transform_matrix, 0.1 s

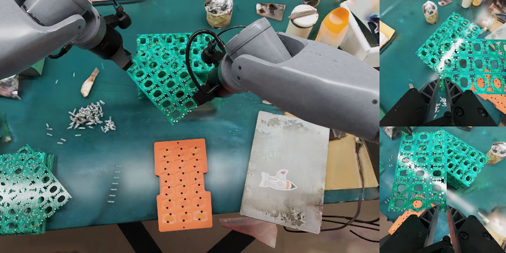R 475 -41 206, 26 28 -92, 72 -70 -1, 12. L 536 163 204, 27 -26 -93, -69 -72 0, 9. Camera 101 -39 858, 40 5 -92, 12 -99 0
right matrix: 0.647 0.719 0.256 0.475 0.661 -0.695 0.282 -0.041 0.381 -0.013 -0.925 0.206; gripper: 0.012
left matrix: 0.670 -0.691 0.270 0.536 -0.640 -0.723 -0.262 0.163 0.376 0.003 -0.927 0.204; gripper: 0.009

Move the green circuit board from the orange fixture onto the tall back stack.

right matrix: 0.628 0.735 0.255 0.504 0.680 -0.678 0.280 -0.044 0.379 -0.003 -0.925 0.207; gripper: 0.000
left matrix: 0.688 -0.670 0.279 0.556 -0.620 -0.742 -0.254 0.162 0.377 0.001 -0.926 0.203; gripper: 0.000
